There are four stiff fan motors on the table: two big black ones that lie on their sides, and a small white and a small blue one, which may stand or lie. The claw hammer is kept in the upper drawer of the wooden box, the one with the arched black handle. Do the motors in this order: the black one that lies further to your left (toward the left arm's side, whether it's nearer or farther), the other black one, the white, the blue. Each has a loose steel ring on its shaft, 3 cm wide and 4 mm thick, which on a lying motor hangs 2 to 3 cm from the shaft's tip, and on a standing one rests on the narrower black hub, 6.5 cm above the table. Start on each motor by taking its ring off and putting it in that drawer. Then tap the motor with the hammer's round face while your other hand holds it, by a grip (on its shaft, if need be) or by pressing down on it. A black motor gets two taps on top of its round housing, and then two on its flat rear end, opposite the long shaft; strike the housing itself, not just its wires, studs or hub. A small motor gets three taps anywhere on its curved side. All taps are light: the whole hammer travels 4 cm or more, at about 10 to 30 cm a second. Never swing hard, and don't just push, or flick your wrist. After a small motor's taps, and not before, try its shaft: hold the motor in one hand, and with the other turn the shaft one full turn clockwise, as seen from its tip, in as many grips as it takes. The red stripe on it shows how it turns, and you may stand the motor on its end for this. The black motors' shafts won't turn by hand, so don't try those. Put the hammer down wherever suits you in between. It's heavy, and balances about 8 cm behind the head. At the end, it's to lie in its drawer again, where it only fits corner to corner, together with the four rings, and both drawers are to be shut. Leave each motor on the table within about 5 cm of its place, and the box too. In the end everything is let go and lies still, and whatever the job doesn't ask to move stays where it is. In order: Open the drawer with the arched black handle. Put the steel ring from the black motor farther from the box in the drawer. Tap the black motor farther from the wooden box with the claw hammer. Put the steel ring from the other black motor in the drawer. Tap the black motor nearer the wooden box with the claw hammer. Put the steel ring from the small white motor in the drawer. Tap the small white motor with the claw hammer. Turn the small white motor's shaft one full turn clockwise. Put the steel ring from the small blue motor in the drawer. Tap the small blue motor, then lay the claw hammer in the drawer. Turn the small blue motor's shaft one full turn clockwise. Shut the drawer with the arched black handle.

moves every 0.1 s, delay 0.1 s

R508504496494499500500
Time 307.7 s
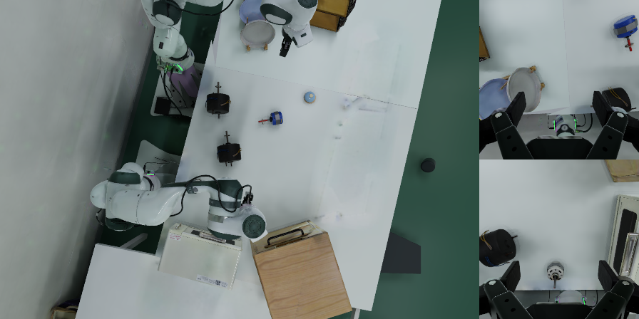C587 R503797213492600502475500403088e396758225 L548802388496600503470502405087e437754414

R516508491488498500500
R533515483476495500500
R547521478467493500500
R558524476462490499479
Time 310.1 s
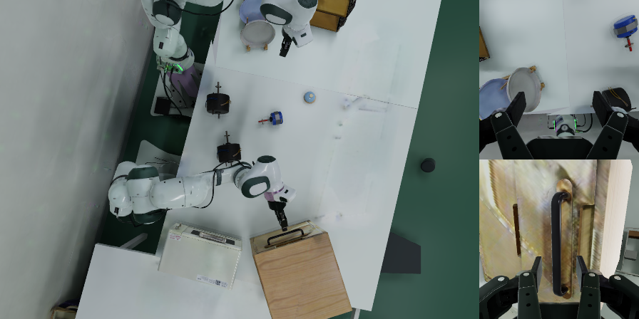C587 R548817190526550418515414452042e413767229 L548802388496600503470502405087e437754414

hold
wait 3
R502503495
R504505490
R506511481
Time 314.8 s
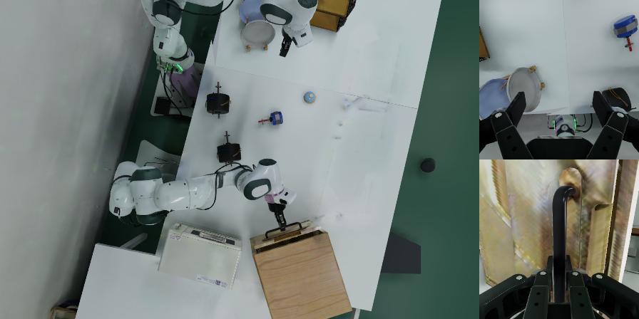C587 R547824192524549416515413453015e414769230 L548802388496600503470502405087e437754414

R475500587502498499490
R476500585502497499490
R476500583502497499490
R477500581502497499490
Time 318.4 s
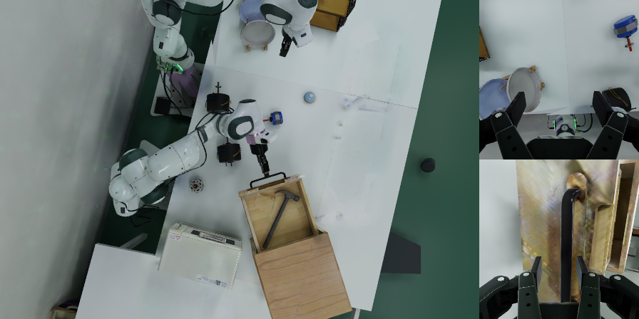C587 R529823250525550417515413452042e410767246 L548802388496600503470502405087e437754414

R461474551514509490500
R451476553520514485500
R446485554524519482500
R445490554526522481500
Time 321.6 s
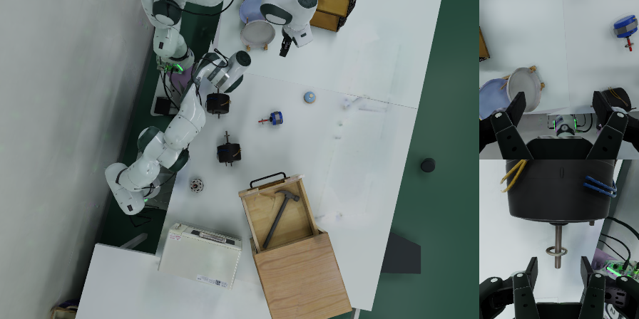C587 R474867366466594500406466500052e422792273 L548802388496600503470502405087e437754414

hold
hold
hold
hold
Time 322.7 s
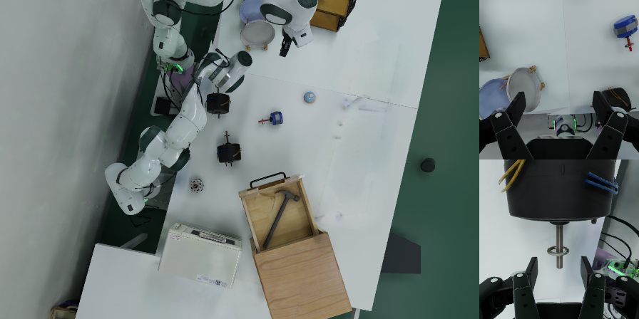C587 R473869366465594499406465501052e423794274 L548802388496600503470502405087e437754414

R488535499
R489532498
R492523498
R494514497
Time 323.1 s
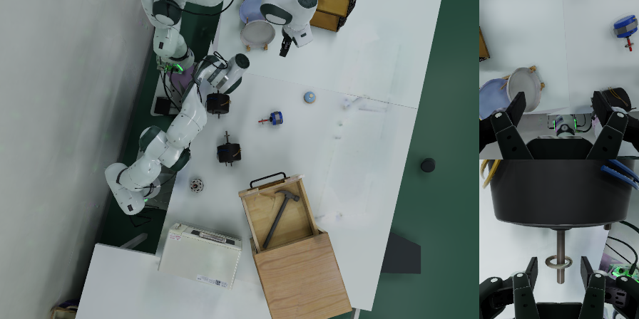C587 R470879367464593499407464501052e423794274 L548802388496600503470502405087e437754414

R497507497
R498503497
R499501497
R499501497
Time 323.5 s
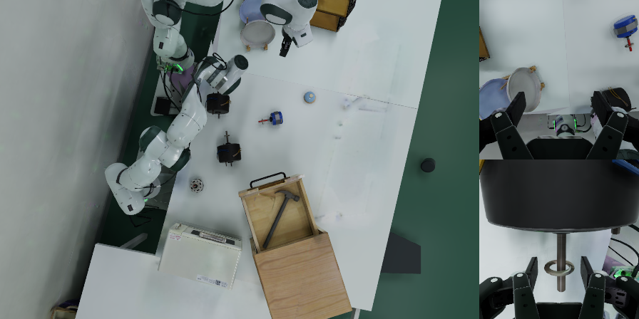C587 R470880367464593499407464501052e423793274 L548802388496600503470502405087e437754414

R499501497
R499501497
R498500496501501499460
R497499495501500499460
R497499496500500500460
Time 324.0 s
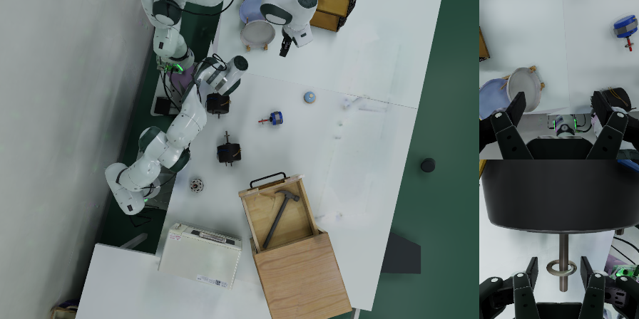C587 R470880366466594501406466502035e422792273 L548802388496600503470502405087e437754414

R497499498500499500466
R498500500500499500469
R499501502500500500469
R500501502501500500469
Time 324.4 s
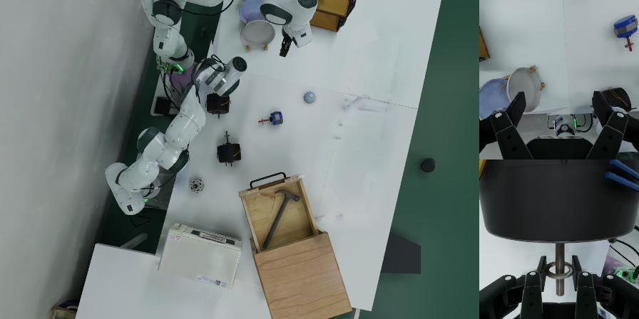C587 R469880365466594500406466501032e422790272 L548802388496600503470502405087e437754414

hold
hold
hold
hold
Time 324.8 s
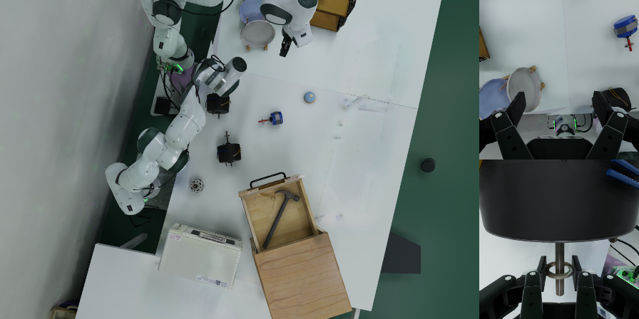C587 R469880366466594501406466501032e422790272 L548802388496600503470502405087e437754414

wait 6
R501498502
R501496504
R501494513
R501492521
R502492530
R501494536
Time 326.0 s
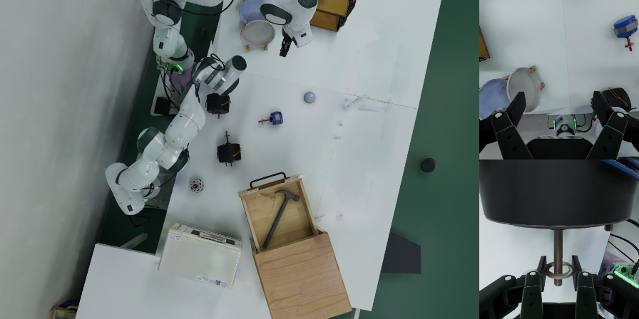C587 R469878369466594502406466500032e422792273 L548802388496600503470502405087e437754414

R502484533499499500490
R504470529500498499490
R504452508506492496490
R503439487511486493490
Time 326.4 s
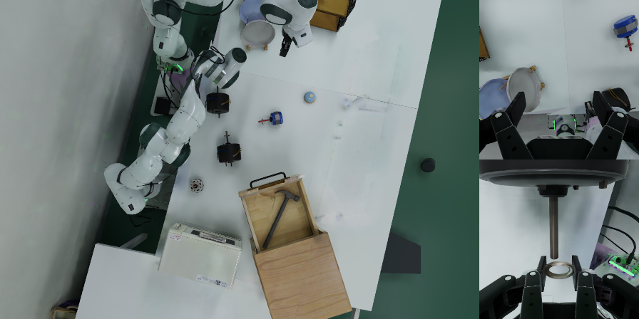C587 R468872377466594503406466497032e421794276 L548802388496600503470502405087e437754414

R501435460516477490490
R498435441519472488490
R496440426520469486490
R494447418519468484490
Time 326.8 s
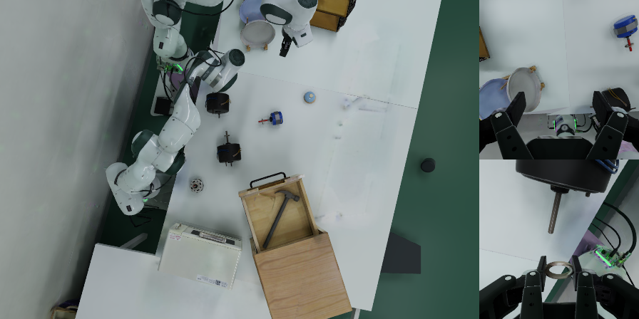C587 R471851370472595518408479468032e415780264 L548802388496600503470502405087e437754414

R495456413517469481490
R498461413516469479490
R502465413514470477490
R506466414513471476490
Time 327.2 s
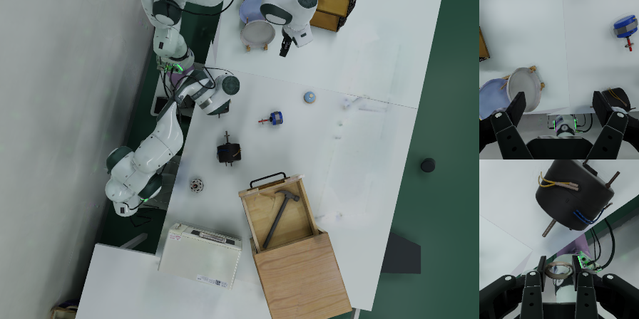C587 R473835348481593531421505438032e398762248 L548802388496600503470502405087e437754414

R509466416512472475490
R512466417511472475490
R515466418509473475490
R517466419508474475490
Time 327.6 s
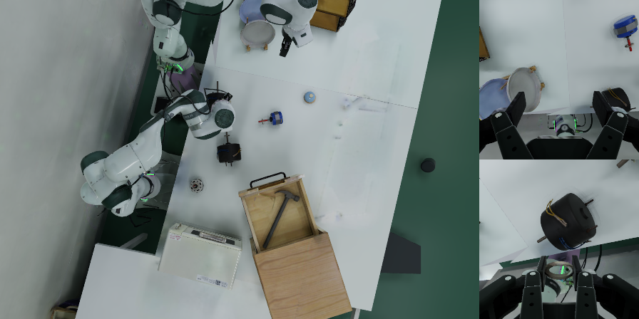C587 R479825324493591540445530422032e378754242 L548802388496600503470502405087e437754414

R517467421506475477490
R517468423505475478490
R518470424503475479490
R519471426502475480490
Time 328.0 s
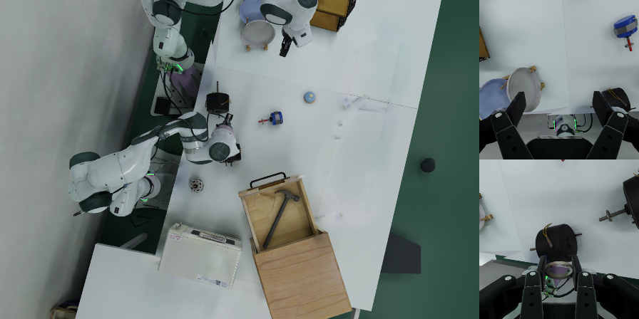C587 R487815300505589545474545415032e368753240 L548802388496600503470502405087e437754414

R521473427500475480490
R523475427499475481490
R526476428497475482490
R529475428496475483490
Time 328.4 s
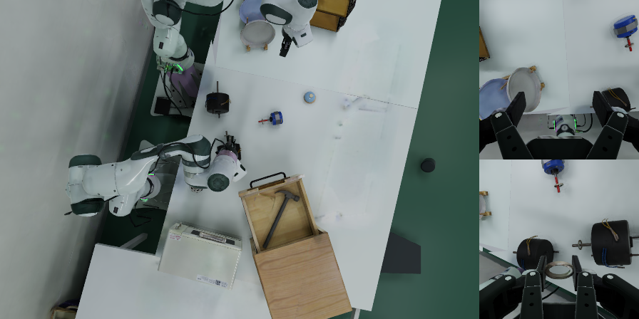C587 R495809277514587547503547412032e366753238 L548802388496600503470502405087e437754414

R532477428494475483490
R536481426492475484490
R539486424489475486490
R541489423487475487490
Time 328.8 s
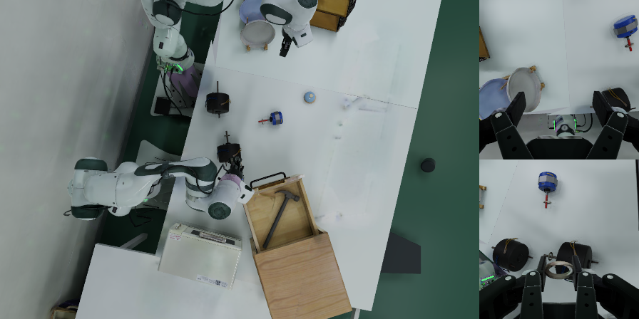C587 R503803255521586546530539413032e371753234 L548802388496600503470502405087e437754414

R543492423485474488490
R545495423484474488490
R547503425482473490490
R548511427481473491490
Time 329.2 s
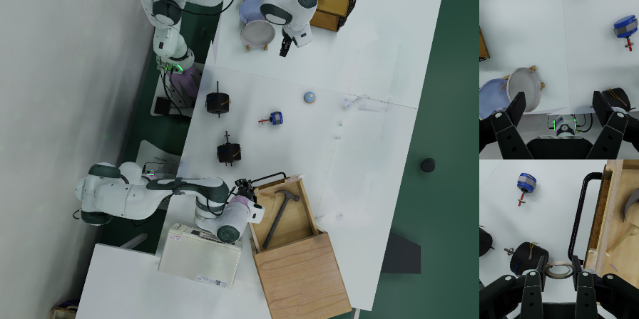C587 R515801232524589538554520418032e381754229 L548802388496600503470502405087e437754414

R546523439482475493490
R543533449483478495490
R535542465486483497490
R529547478490488497490
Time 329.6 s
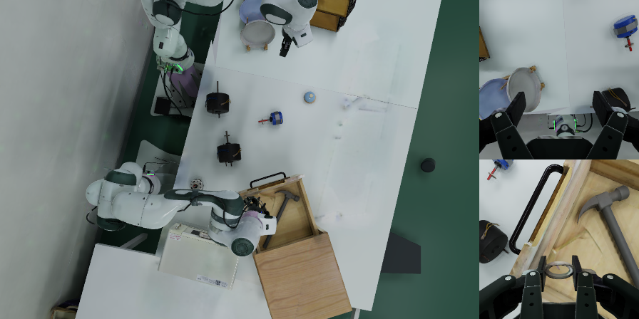C587 R525811217523593530571505430032e392757225 L548802388496600503470502405087e437754414

R521549489493492498490
R514551496494495499490
R508548499495496499490
R505543500496497500490
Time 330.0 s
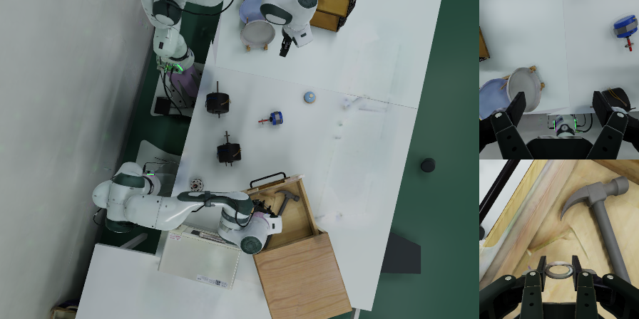C587 R530826215523593528574502433032e397759223 L548802388496600503470502405087e437754414

R503531499496497500490
R502520499496497499490
R503510498496497499490
R503504499497497499490
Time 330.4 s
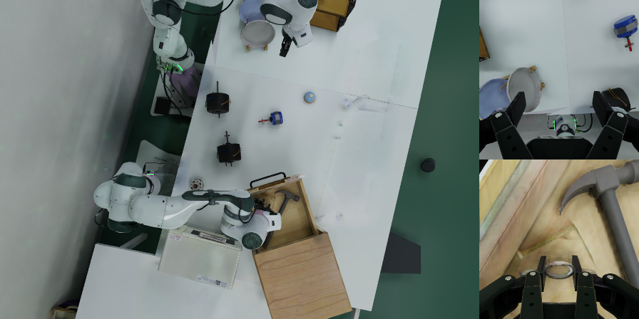C587 R530834215523593528574502433032e398760223 L548802388496600503470502405087e437754414

R503501499497498499490
R503500498497498499490
R502501499497498499517
R502501499497498499517
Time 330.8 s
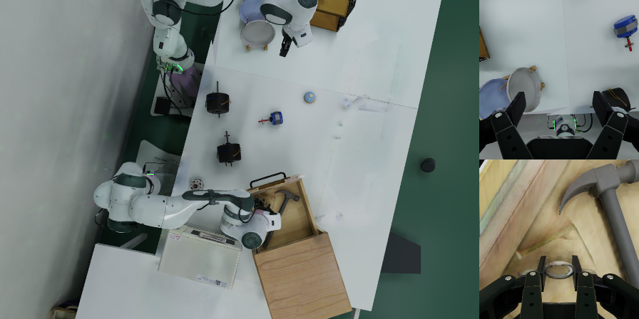C587 R531834215523593527574501433032e398760223 L548802388496600503470502405087e437754414

R502501499497498500517
R501501499498498500511
hold
R501500498
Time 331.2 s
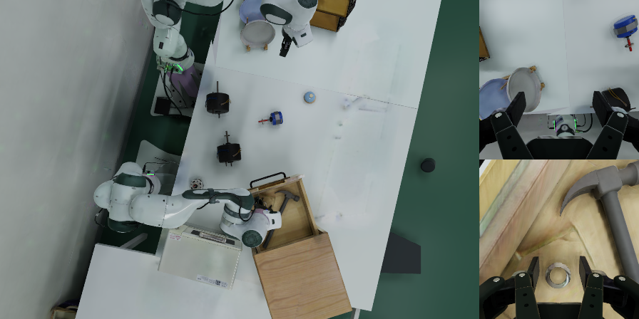C587 R531834215523594526576500434048e399760223 L548802388496600503470502405087e437754414

R501500497
R501500498
hold
hold
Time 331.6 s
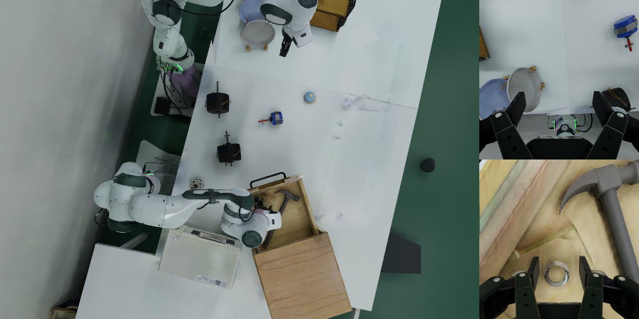C587 R531834215523594526576499435048e399760223 L548802388496600503470502405087e437754414

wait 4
R502487498
R502475497
R508458491504495499500
R513447485507492498500
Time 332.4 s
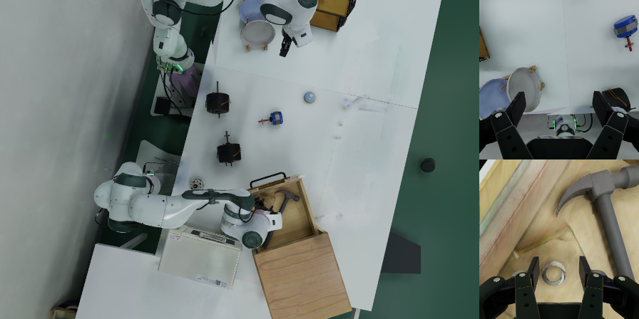C587 R532829214524594526576498435048e400760222 L548802388496600503470502405087e437754414

R524456478511486496500
R535471474515483494500
R540498475516482493500
R542518478516483493500
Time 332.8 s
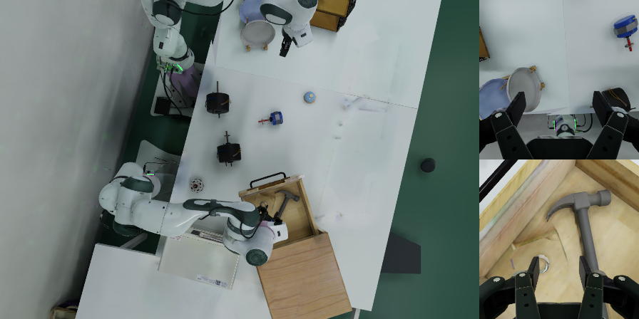C587 R538818207524590537584499446048e406765217 L548802388496600503470502405087e437754414

R536528491514487494500
R530528503511490495500
R522523515508493496500
R517517523506496497500
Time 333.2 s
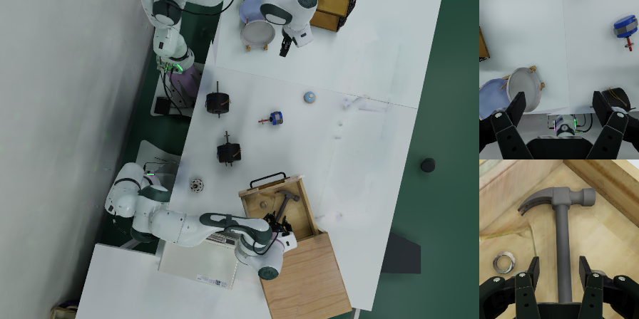C587 R546830204522585547590501456048e417774211 L548802388496600503470502405087e437754414

R513512521505498497500
R510510516504500497500
R506510510503500498500
R502511507503501498500
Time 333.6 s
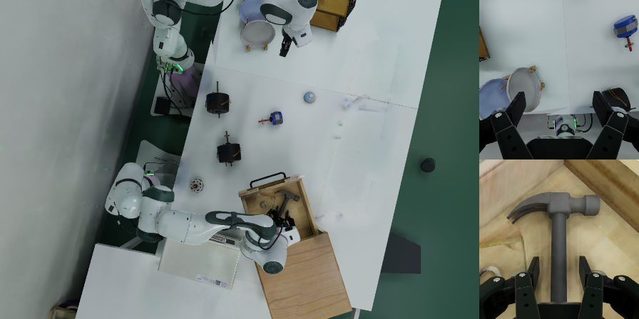C587 R550835208522585548591500458048e420776210 L548802388496600503470502405087e437754414

R501509505503501498500
R500507505503501498500
R499507505503500499500
R498507505503500499500
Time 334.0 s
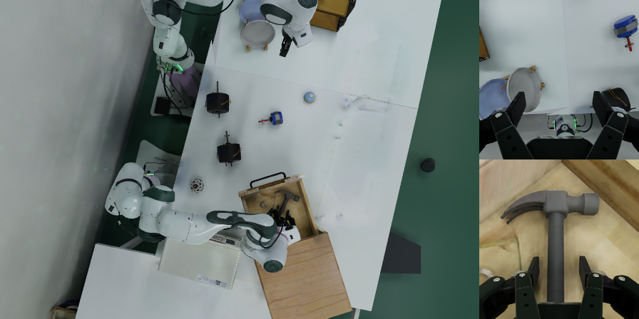C587 R550837208523584548591500458048e420776210 L548802388496600503470502405087e437754414

R498507505503500499500
R498507505503500499500
R498507505503500499500
R498507505503500499500
R498507505503501499500
R498507505503501499500
R498502505503501499500
R497497505503500499500
R497497504503500500460
R496497504503500500460
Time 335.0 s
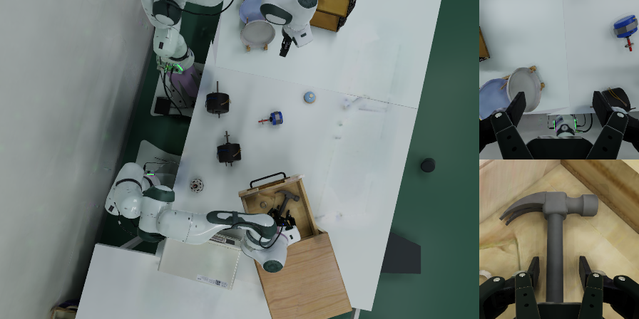C587 R551837208523584549591499458048e420776210 L548802388496600503470502405087e437754414

R496497504503500500460
R496499503502500500469
R497499502502500500480
R497499502502500500480
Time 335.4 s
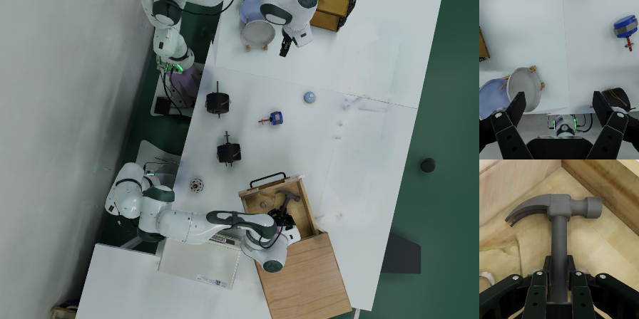C587 R551836209523584549591499458021e420776210 L548802388496600503470502405087e437754414

R497499502502500500480
R497499502
R497499502
R497499502
R497499502
R497499502
R497499502
R497499502
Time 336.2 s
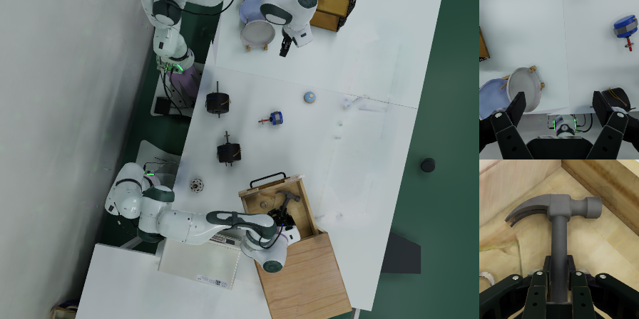C587 R551836209524583550591500458021e420776210 L548802388496600503470502405087e437754414

R497499502
R497499502
R497499502
R497499502
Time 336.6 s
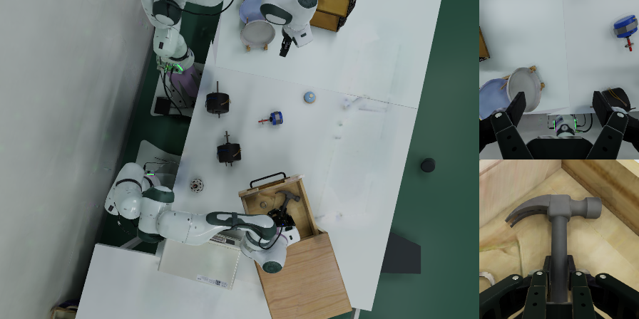C587 R551836209524583551591500458021e419776210 L548802388496600503470502405087e437754414

R497500502
R497500502
R498500501
hold
hold
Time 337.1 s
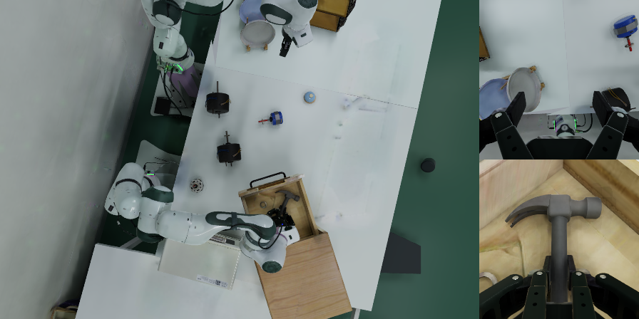C587 R550836209524583551591500458021e419776210 L548802388496600503470502405087e437754414

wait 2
R499494500 L494510498498504502500
R500489500 L488519496496508505500
R500478500503500499490 L475539493491516509500
R500466499506500497490 L464554490486523512500
R502454498509501495490 L455563490482526513500
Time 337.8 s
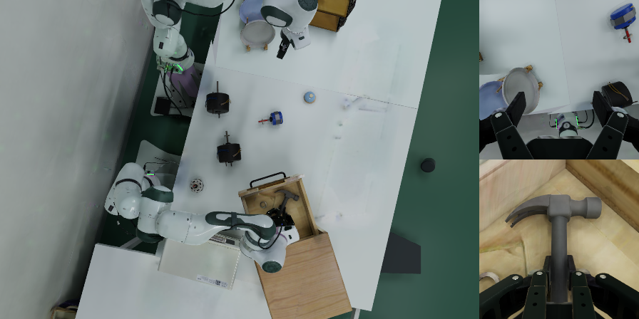C587 R549836210522582553591502458021e418775210 L544810385487599499458494409087e437754414

R505444497512501492490 L450565491480526513500
R507438497512501491490 L445563492478525511480
R508437499512501490490 L442560491476524509480
R513444508509500491490 L439557491474523507460
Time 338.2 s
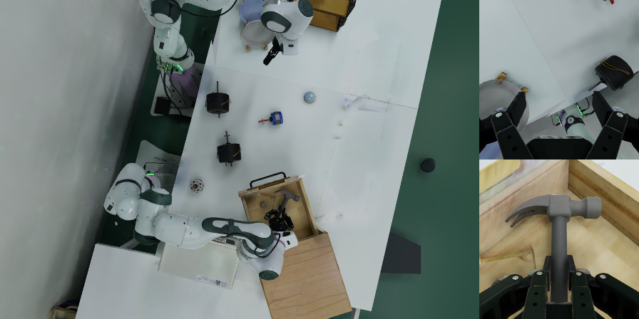C587 R548825210526574561590503457021e417775208 L530830382469594485440468427072e434753415

R517451517507500493490 L436555491473521505475
R523456529501500496490 L434552491472519504473
R527457537497500499490 L432550490471517502487
R522452540492501502490 L431547489470515500493
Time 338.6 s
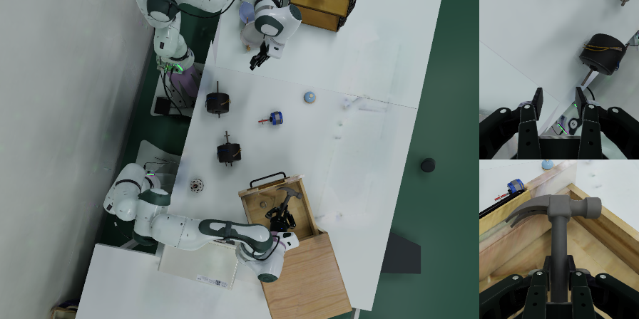C587 R550817218527571565591502459021e417774209 L513847379456584468430446453040e430752417

R516449539488502505490 L430545489470513499500
R491448543493501505490 L428542488470510497500
R469449553499500505490 L428540488470508496500
R446453565505499506490 L433534489472506495500
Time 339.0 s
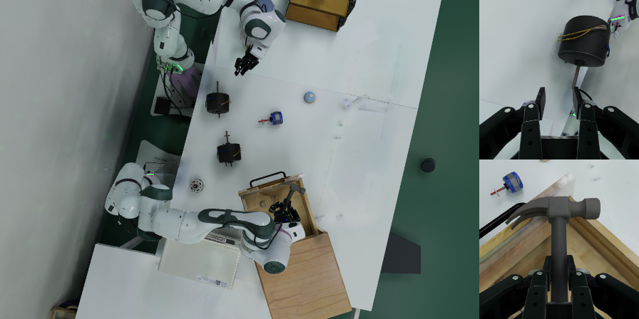C587 R549809224523579557591502459021e416773213 L493861375448570451428434481040e426752418

R432459558505500506490 L439529490475504494500
R424468546505501507490 L455520492481502494500
R421474540505501508490 L467513494487500494500
R422480540505500511490 L482506496492499495500
